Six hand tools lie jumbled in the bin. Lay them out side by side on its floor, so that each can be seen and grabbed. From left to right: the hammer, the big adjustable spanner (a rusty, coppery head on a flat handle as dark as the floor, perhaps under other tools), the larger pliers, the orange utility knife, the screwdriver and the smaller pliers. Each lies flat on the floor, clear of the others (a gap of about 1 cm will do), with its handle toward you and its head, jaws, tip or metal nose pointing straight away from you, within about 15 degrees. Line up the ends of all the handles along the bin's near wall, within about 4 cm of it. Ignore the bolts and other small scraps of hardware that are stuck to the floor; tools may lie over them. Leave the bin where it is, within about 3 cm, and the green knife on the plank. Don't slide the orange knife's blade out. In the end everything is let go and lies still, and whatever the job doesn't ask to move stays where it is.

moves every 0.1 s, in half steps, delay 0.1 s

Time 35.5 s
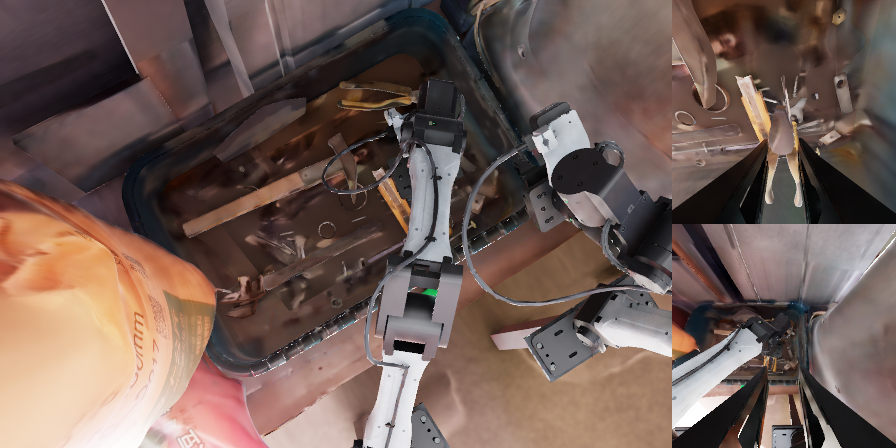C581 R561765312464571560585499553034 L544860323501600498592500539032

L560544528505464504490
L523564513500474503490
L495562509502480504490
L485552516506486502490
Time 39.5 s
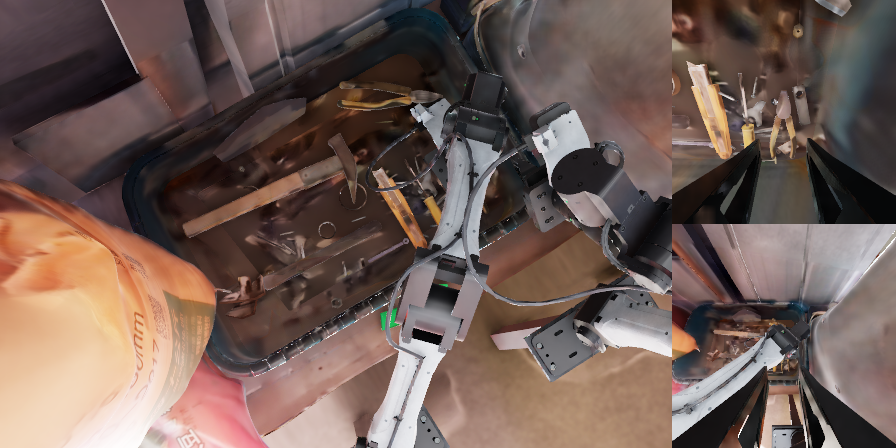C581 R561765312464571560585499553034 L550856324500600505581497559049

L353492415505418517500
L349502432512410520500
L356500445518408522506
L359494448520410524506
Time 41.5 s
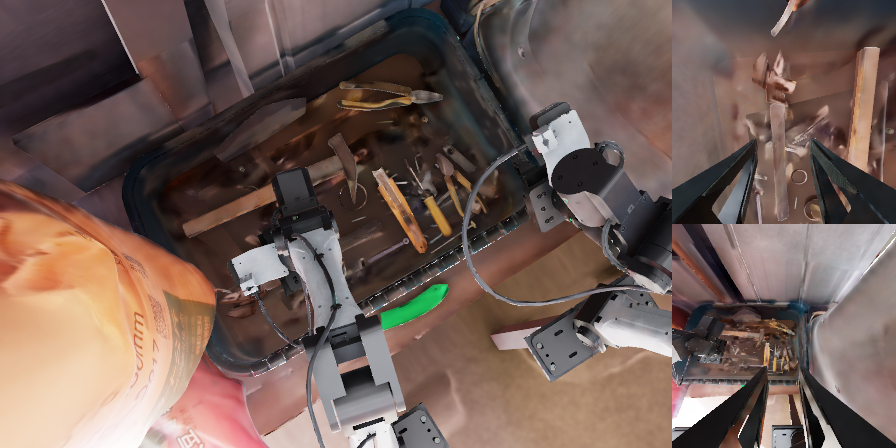C581 R561765312464571560585499553035 L482860286469594488456498590056

L497516487492500501500
L498508490
L498504496
hold
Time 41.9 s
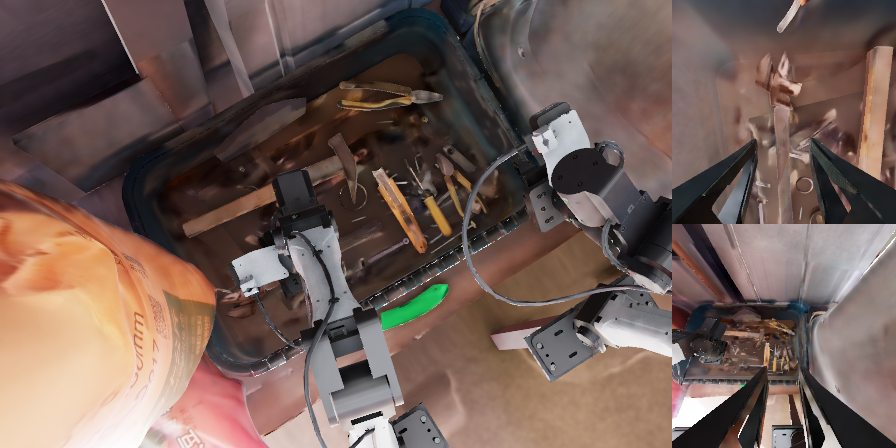C581 R561765312464571560585499553035 L481862285469594484456500590056

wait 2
L500508497
L500518497
L499544494
L498568496
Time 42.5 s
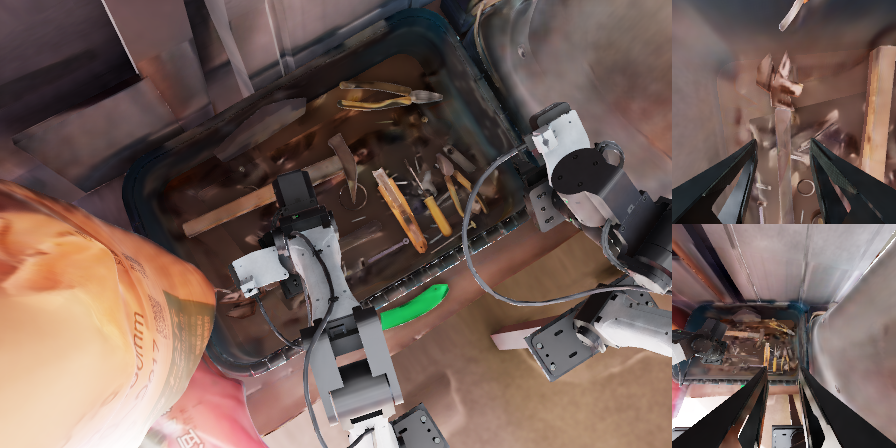C581 R561765312464571560585499553035 L482864284469594483456502590056

L497568500
L495556509
L493532515507500503500
L492518517507500503500
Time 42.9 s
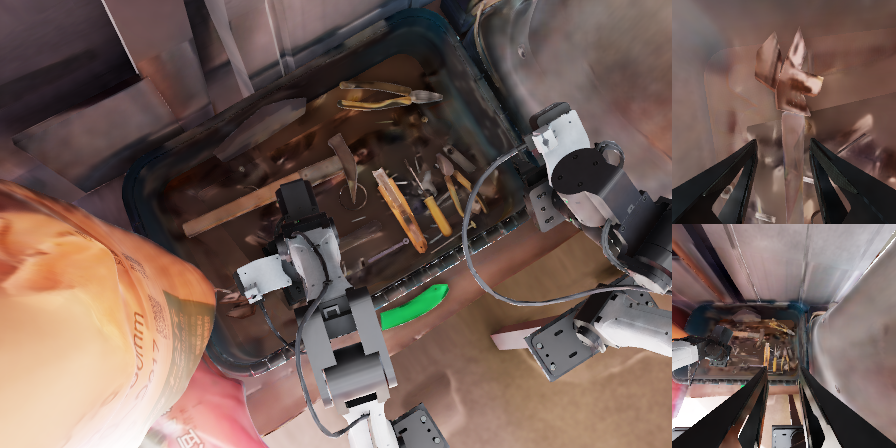C581 R561765312464571560585499553035 L482874282470593482456504590056

L494508511506500502500
L497504507
L496502505
hold
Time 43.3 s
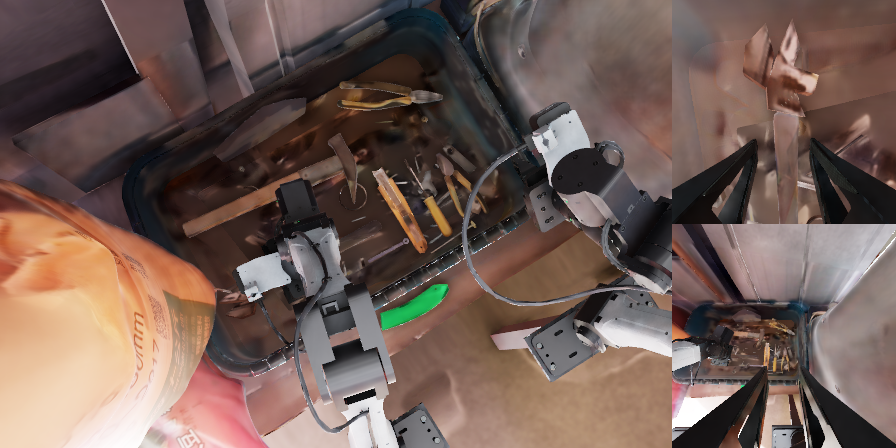C581 R561765312464571560585499553035 L482875284469594483456502590056

hold
hold
hold
hold
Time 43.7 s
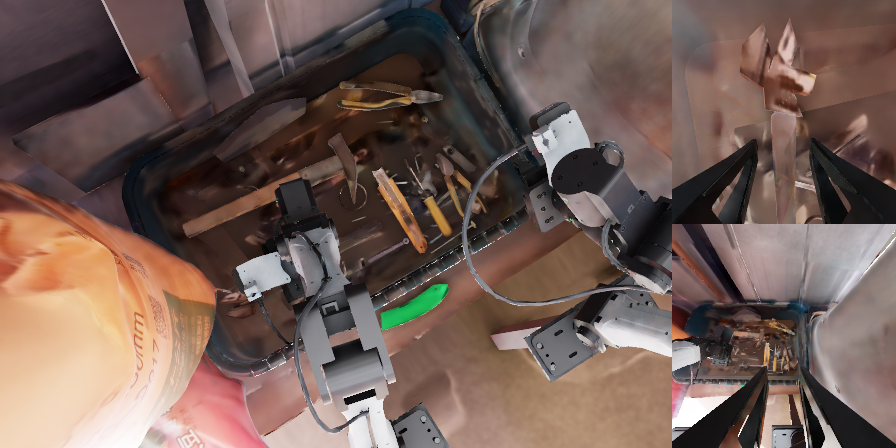C581 R561765312464571560585499553035 L481875284469594484456501590056

hold
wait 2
L501500498500500500460
L501500498500500500460
L503500500500500500462
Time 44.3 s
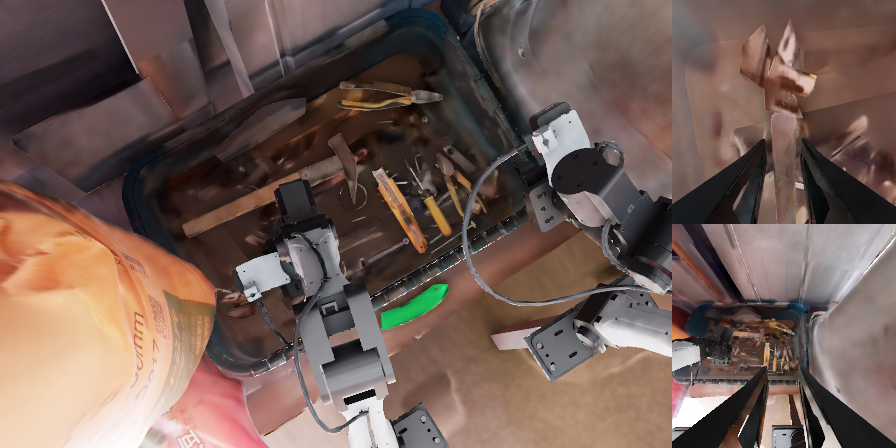C581 R561765312464571560585499553035 L481875284468594485456500590024

L503500497498500499477
L503500497498500499477
L503500497498500499477
L503492497
L503482497
L503458497
L503432497
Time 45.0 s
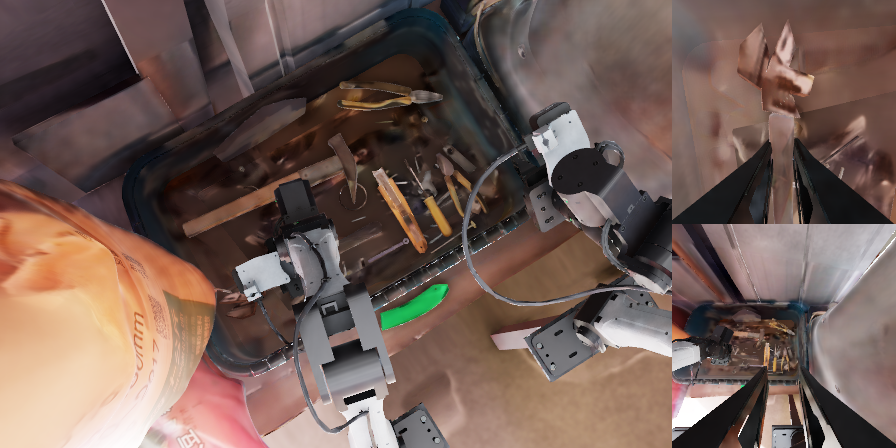C581 R561765312464571560585499553035 L481875284468594484456500590024

L501426498
L498422512
L494434523510500503490
L494448523510500503490
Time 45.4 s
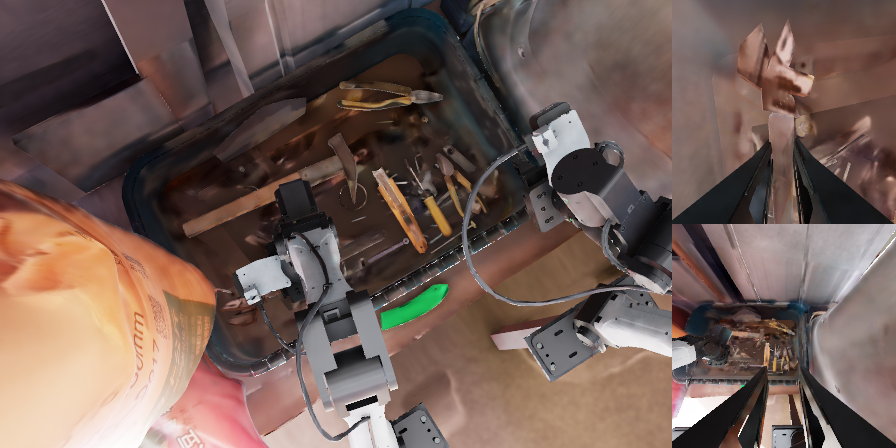C581 R561765312464571560585499553035 L482870281470593480456505590024

L495458519509500502490
L494460521510500503490
L494462523510500503490
L493462525513500503490
